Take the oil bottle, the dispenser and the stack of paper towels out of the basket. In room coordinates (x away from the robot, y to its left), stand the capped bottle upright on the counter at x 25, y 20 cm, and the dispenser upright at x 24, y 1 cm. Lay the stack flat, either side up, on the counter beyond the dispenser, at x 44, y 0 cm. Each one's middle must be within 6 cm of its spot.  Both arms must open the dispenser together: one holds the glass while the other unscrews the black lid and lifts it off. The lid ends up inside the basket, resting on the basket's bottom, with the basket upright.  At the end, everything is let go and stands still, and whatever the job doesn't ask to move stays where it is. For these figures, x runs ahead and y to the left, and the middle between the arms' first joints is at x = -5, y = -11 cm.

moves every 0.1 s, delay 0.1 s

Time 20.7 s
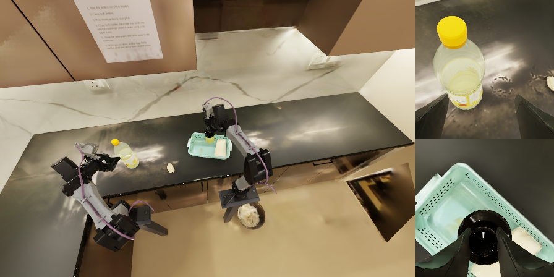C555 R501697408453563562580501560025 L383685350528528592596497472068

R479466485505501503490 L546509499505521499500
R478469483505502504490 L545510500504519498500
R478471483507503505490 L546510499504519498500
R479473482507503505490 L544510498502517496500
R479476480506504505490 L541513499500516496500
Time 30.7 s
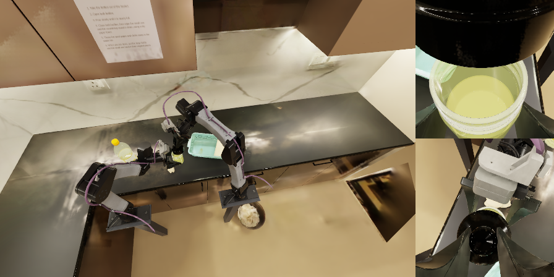C555 R458682363433558454443501582025 L461718365596517523523498403061

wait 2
R502500503500502499490 L496499501501499500490
R504500505500504499490 L492500503501497500490
R509500512500510499490 L482500505501492500490
R513499517500515499490 L473501507500488500490
R523497520499521498490 L465502511500484501490
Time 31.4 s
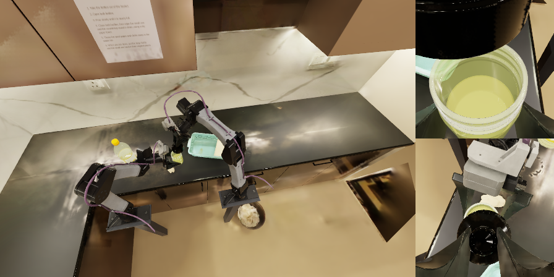C555 R458683366430557457447499585025 L459718364596516525525498403061

R528492521499525498490 L463502513500482501490
R530492522499527498490 L462503513500482501490
R530497523498528497490 L462504514500481501490
R530509524496528496490 L462504514499481500490
R530518526496529496490 L462504513499481500490
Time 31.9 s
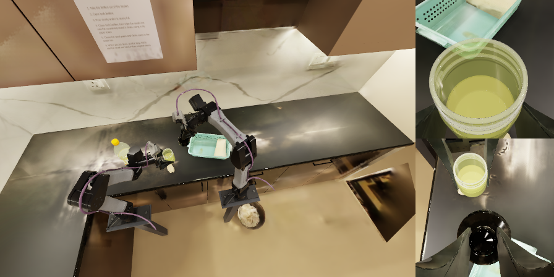C555 R466681379419555481474496597025 L446719367589516543544499410061

R523516516496522496490 L472504510499486501490
R523518514496520496490 L474504509499487501490
R523520517498521498490 L472504509500486501490
R523520517498520498490 L472505509499487501490
R524523517497521497490 L471509509499486500490
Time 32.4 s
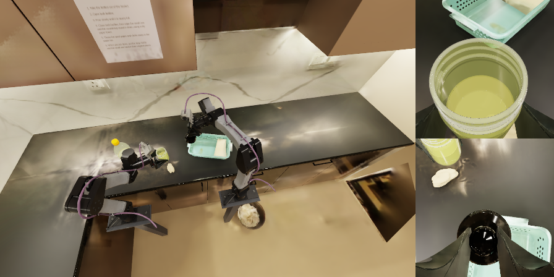C555 R473690389417556501501499600025 L436719370581517556557499418061

R524524520498522498490 L470512510500486500490
R523521517499520498490 L473515508498487500490
R525522518498522498490 L477526506496489501490
R524523520499523498490 L480534505495490501490
R522520516499521498490 L482534504495491501490
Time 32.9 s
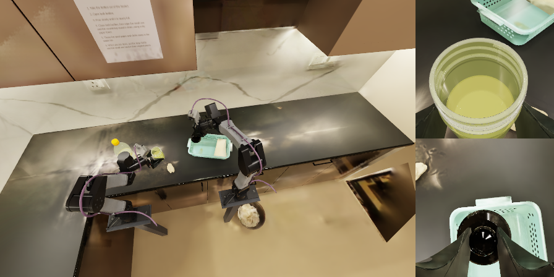C555 R480700398420556519523500597025 L428721372574514566566502425061

R520525513498522498490 L485537503494492501490
R518529512499523499490 L487539502496493500490
R517533508498525499490 L489543501495494500490
R515536503497526498490 L490545499492495500490
R512535501498526498490 L491535499493495500490
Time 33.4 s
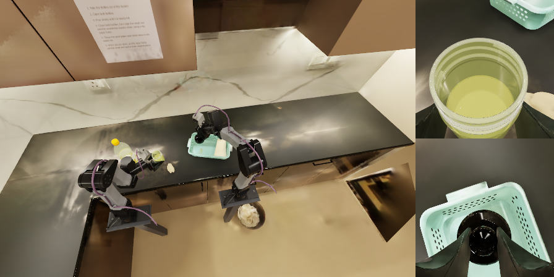C555 R485712404427557537545500589025 L426733373572513569569502428061

R509533499499525499490 L491525500495495501490
R508522498499519499490 L491517500496496501490
R509520498498518499490 L491513500496496501490
R507517501500517499490 L492510500497496501490
R506520499499516499490 L492509500497496501490
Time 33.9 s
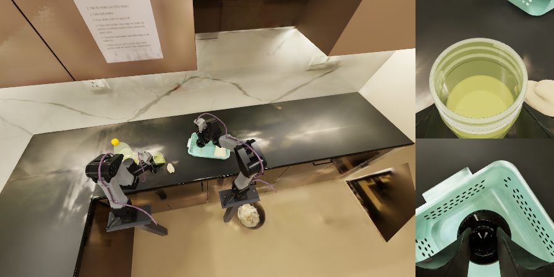C555 R487723404436557552563500578025 L426739373571515569569500428061

R506520498498513498490 L492509500497496501490
R507520499498512498490 L492509500497496501490
R506518499499511498490 L493509500498496501490
R506517498499511499490 L496506500498497500490
R506517497499510499490 L498503500
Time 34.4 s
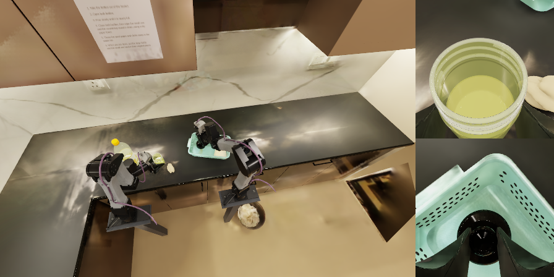C555 R487728405442557558571501571025 L425740373569517570571498430061

R506515497499509498490
R505514497499509498490
R505513498500509499490
R505511498500507499490
R506510497499506498490
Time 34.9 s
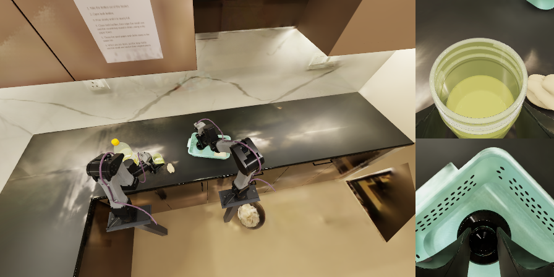C555 R487731405445557561575501566025 L424741373568517571572498431061

R505508497499505498490
R504506497499505499490
R504506496499504499490
R504506497500504499490
R504505497500503499490
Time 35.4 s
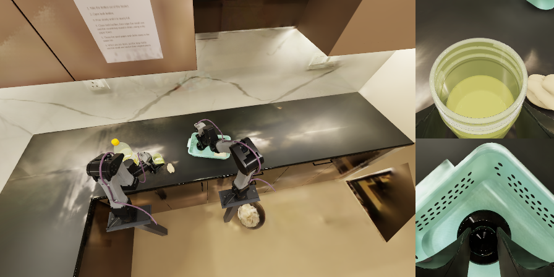C555 R487733404447558562576501565025 L424741373568517571572498431061

R503502499
hold
hold
hold
hold
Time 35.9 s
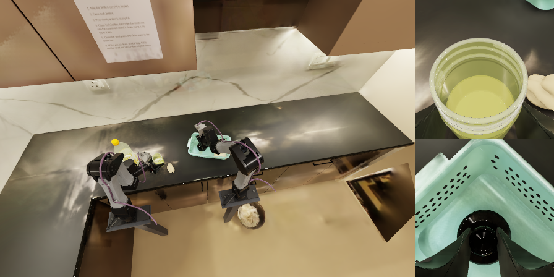C555 R488734404449559563578500563025 L424741373568517571572498431061

hold
R499498500500500500531 L500500500500501500527
R499498500500500500531 L500500500500501500527
R499498500500500500525 L500500500500501500523
hold
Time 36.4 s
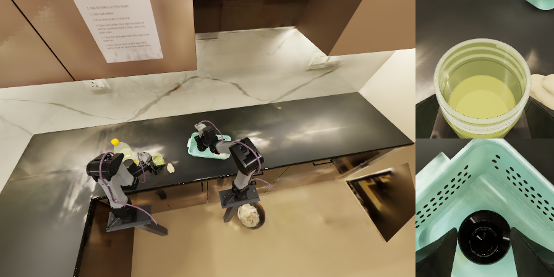C555 R488734404449559563578500563054 L424741373568517571572498431086

hold
hold
hold
R500498501
R500497501
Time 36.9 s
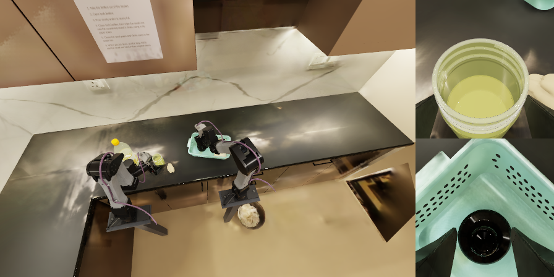C555 R488734404449559563578500563055 L424741373569517570572498430086

R499492502501501500500 L499495500
R499487502500502500500 L498490500
R498471504500506500500 L497473499503500501500
R497454507501509500500 L496459499505500501500
R500439510501513501532 L495449496506500502500
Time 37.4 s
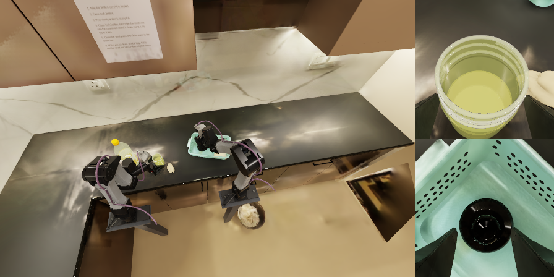C555 R490733401454565560580500561055 L423739371569521570572494431086

R505433510501517500532 L494448493505501502500
R517450507499521500517 L494447491505501504500
R527468504498522499500 L494446491505501506500
R524485503498517500500 L496458495507501506500
R527490502498518500500 L495459495507501507500
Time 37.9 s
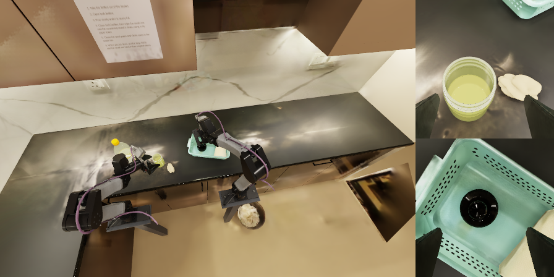C555 R495716399469571564590499544086 L421723365568527569573491432086

R535490501496520499500 L494464488501501508500
R542489499495523499500 L494461488502501508500
R543487500496524500500 L493458494507501509500
R540488500496524501500 L494470497506501507500
R536490501497522502500 L495480500506500506500
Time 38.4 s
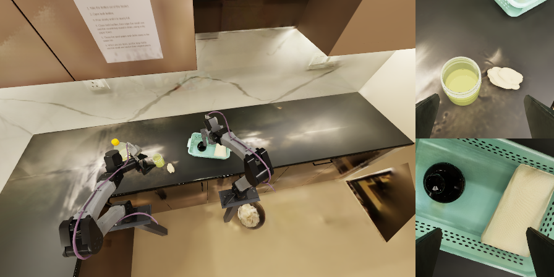C555 R510717395489580559598498520086 L420712358567535565572492431086

R527491503498518502500 L496485502505500505500
R519497504500515502500 L497489503504500504500
R513502505501513502500 L498489504505499503500
R511506504501511501500 L498491504504499502500
R512510503500510500500 L498491503504499502500
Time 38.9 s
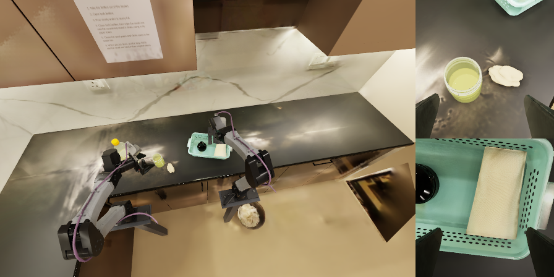C555 R519717394500582557600500501086 L419709358566537565572495430086

R511512501499509500500 L499492503504500502500
R510515500499508499500 L499492503504500502500
R508516500499507499500 L499492503503500501500
R508517500499506499500 L499494502
R507517500498505499500 L500497501
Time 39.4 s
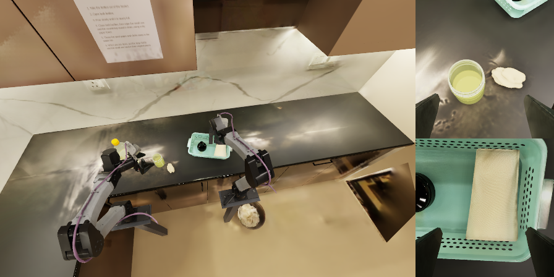C555 R520719394503582557600501493086 L419708358566536566572498430086

R506515500498504498500
R506512500498503498500
R506512500498503498500
R506512500498502498500
R506512500498502498500
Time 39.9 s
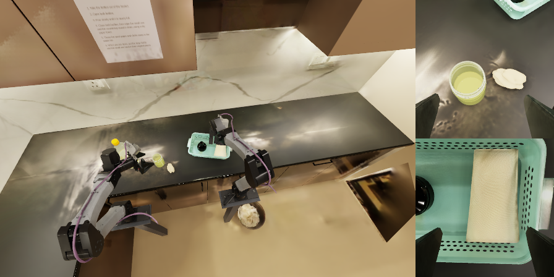C555 R520720394504581558599502490086 L419707359566536567572498430086

R506512499497502497500
R505510499497502498500
R504506500
R503502500
hold
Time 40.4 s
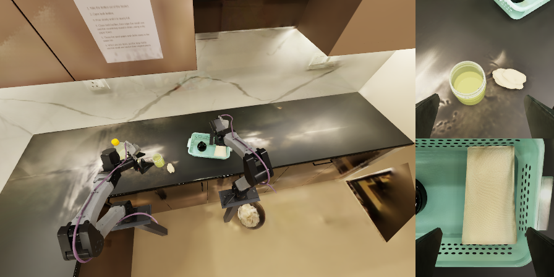C555 R522722394506583556599500488086 L419707359566536567572498430086

hold
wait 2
R501506502
R502511505
R503522508
R503529510
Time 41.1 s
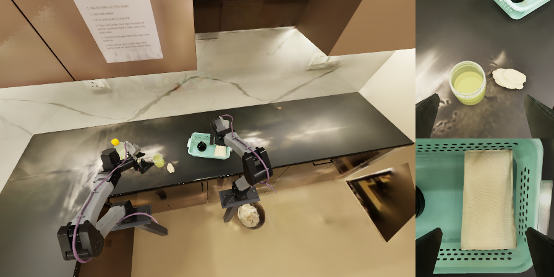C555 R522725396507582557599501487086 L419707359566536567572498430086

R502533506
R501533502498497499500
R499531500498497499500
R499529500498497500500
R499522500498497500500
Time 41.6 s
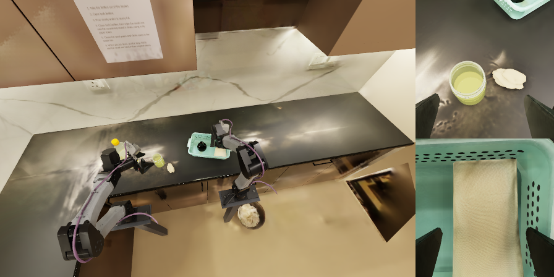C555 R523738399509582557599500485086 L419707359566536567572498430086

R499515499499497500500
R499508499499497500490
R499505498499497500490
R498502499499497500494
R497501500499497500500
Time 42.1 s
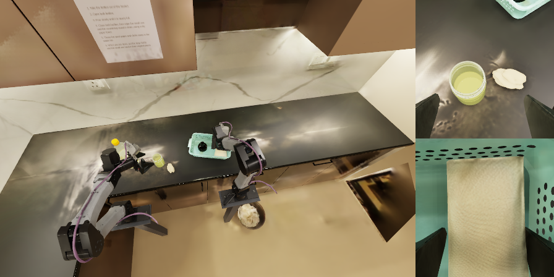C555 R524743399509582556599500485077 L419707359566536567572498430086

R497500500499497500500
R497500500499497500500
R497499501
R497499501
R498498501500499500460
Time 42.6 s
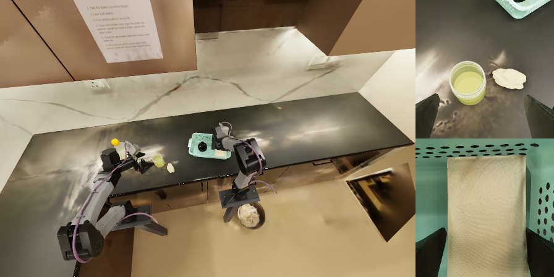C555 R524744399508583556599499487077 L419707359566536567572498430086

R498498501501499501460
R498498502501500501460
R499498501501500500460
R499498502501500500460
R499498502501500500460
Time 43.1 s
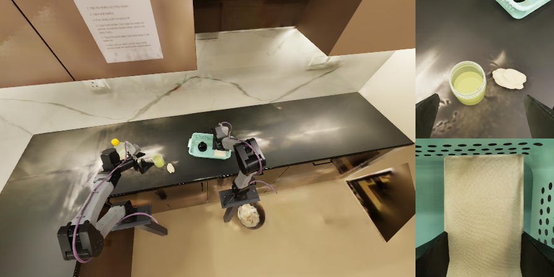C555 R523744399507583555599500488062 L419707359566536567572498430086

R499493504
R498489506
R497475510
R495463516
R494445517504500502490
R495434514505500502490
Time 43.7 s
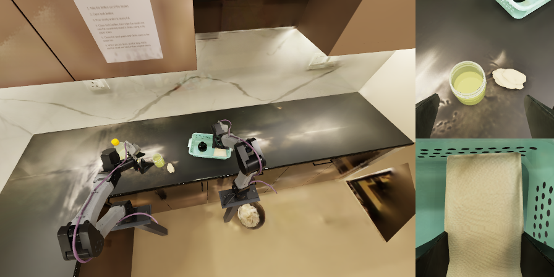C555 R523739399509585552599497488062 L419707359566536567572498430086

R497430511506500503490
R497430512507500503490
R498446509507500502490
R499460508506500502490
R500476504504501501490
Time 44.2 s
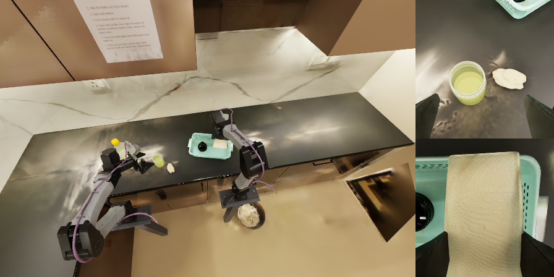C555 R522717402508584553599498488062 L419707359566536567572498430086

R500483503504501501490
R500487503504501501490
R501487503503501501490
R501487503503501501490
R500487503504500501490
R500489503504500501490
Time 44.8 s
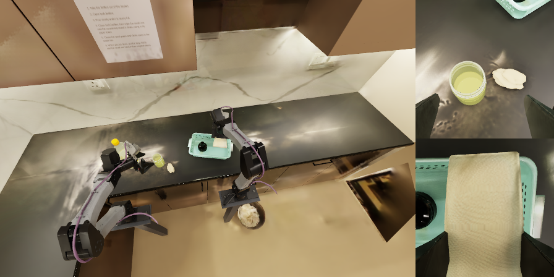C555 R522715402508584554599499488062 L419707359566536567572498430086

R501492502
R501495502
R501498502
R501499501
hold
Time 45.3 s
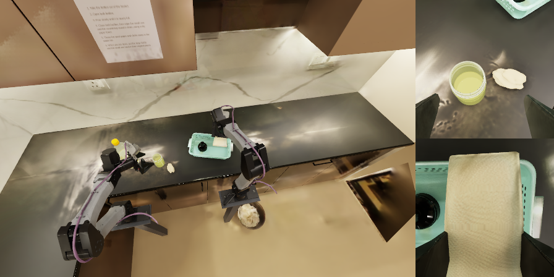C555 R522713402507583556599500488062 L419707359566536567572498430086

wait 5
R494500501
R488500502501498500490
R474500505502495500490
R461503506502492500490
R463506506501493500490
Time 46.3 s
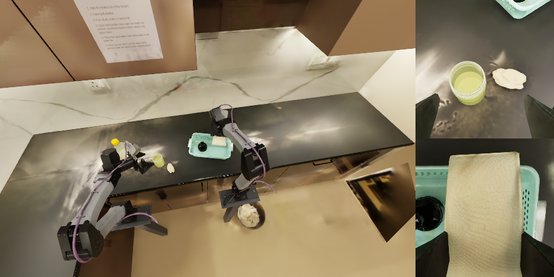C555 R518710404505580559600500492062 L419707359566536567572498430086

R463510505499493499490
R461510506500493499490
R454509508501492499490
R465509505500494499490
R465510504500495499490
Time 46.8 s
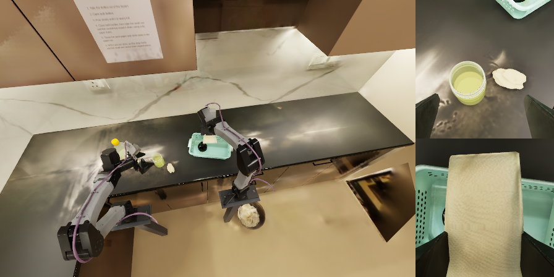C555 R502710407497577563600500504062 L419707359566535567572498430086

R462510505501494499490
R454510507501492500490
R465512504499494499490
R465512504500493498490
R460511505501492499490
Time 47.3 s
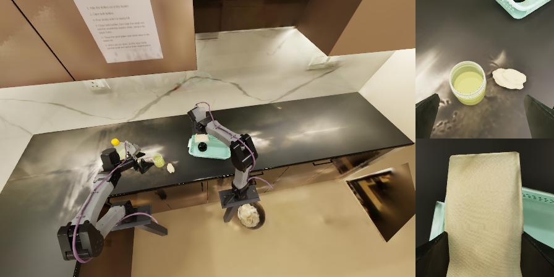C555 R488710410491575566599501513062 L419707359566535567572498430086

R453511505501490499490
R464513502499492498490
R465514503500492497490
R460513504501491498490
R452513505501489498490
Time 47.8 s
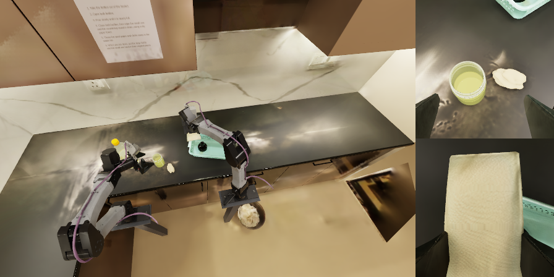C555 R474709413483571568597502523062 L419707359566535567572498430086

R463515501500491497490
R463515501500491498490
R460514502500490498490
R452514504501489499490
R461517500499490498490
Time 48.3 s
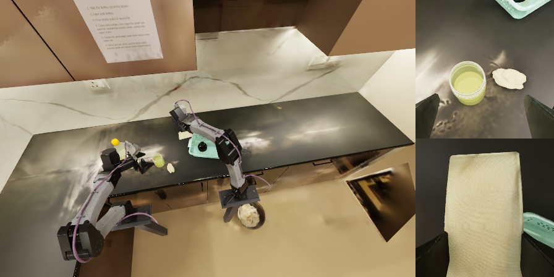C555 R459708416475567570595501533062 L419707359566535567572498430086

R461520499499489498490
R457519500499489498490
R450519501500487499490
R459521497498489498490
R463531496497489498490
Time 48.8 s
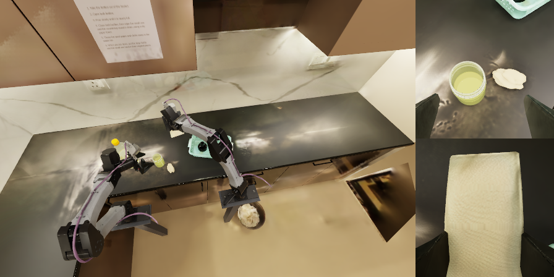C555 R444708420467563570590500543062 L419707359566535567572498430086

R462538497496489497490
R458545498496489497490
R467542494496490497490
R474548491494491496490
R478550492494492496490
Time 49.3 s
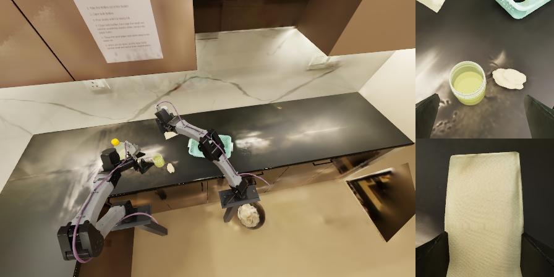C555 R432716422461564567586499551062 L419707359566535567572498430086

R478555494494493497490
R482554491493494496490
R485551490493494496490
R485544490494494497490
R485539490495494498490
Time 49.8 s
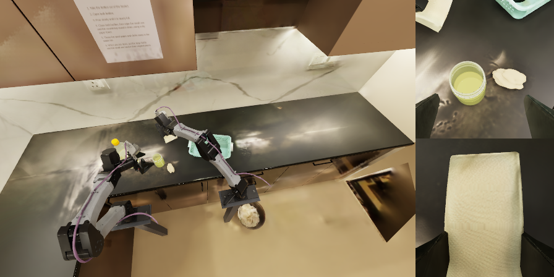C555 R428729423461567563584499554062 L419707359566535567572498430086

R486537490495495498490
R487536489495495497490
R488534489495495497490
R489530489495495498490
R490529489495496498490
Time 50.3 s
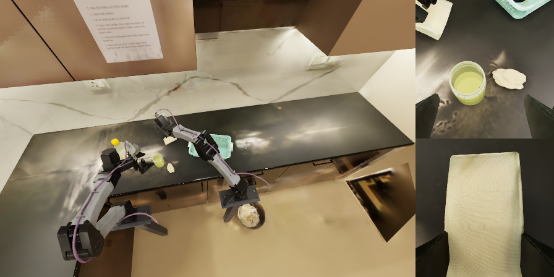C555 R426734423460568561583499556062 L419707359566535567572498430086

R490529489495496498490
R490531489495496497490
R491533488495496497490
R492532488495496497490
R493529487495496497490
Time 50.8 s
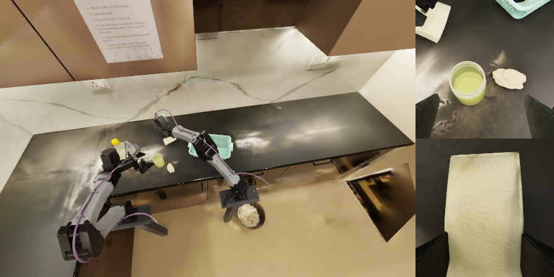C555 R425736423459569560583499556062 L419707359566535567572498430086

R493526487496496497490
R493525488496496498490
R493525488496496498490
R494525487495497498490
R496524488496497497490
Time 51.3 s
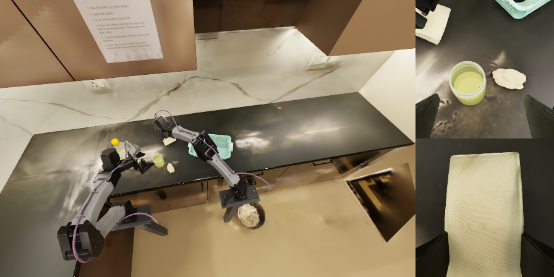C555 R424738423459569559582500557062 L419707359566535567572498430086

R497517492497498498490
R500508496
R501503499
R502503500
R502503500
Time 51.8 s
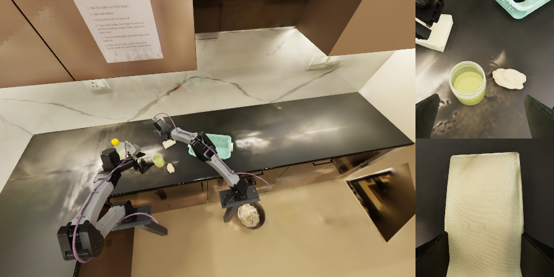C555 R423743420458571556580500559062 L419707359566535567572498430086

R502503500
R502503500
R502502500
R502502500
R502502500
R502502500
R502502500
R502502500500500499526
R501502500500500499526
R502502500500500499522
hold
